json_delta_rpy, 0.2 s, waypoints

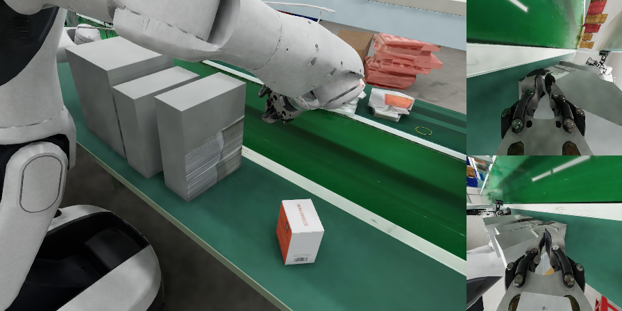R 358 -453 189, 33 68 -66, 1 -70 -71, 0. L 367 91 82, 30 -82 -48, 13 -47 88, 0. Camera -224 -823 561, 62 51 -60, 65 -76 4

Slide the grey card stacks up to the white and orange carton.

{"right": {"position": {"x": -21.3, "y": -12.6, "z": 23.2}, "rotation": {"roll": -3.8, "pitch": -2.7, "yaw": 0.5}}, "left": {"position": {"x": -3.5, "y": 14.0, "z": -1.3}, "rotation": {"roll": 0.1, "pitch": -3.0, "yaw": -1.5}}}
